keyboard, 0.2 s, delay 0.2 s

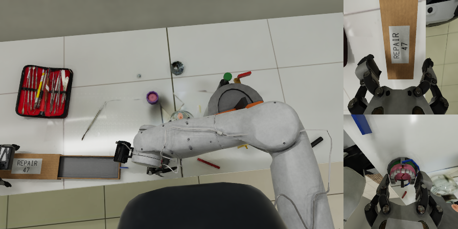R -55 962 104, 0 100 0, 17 0 99, 73. L -531 935 70, 47 88 0, -2 0 -100, 113. Camera 993, 0 97 26, 100 0 0

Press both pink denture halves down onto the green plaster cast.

R> x9
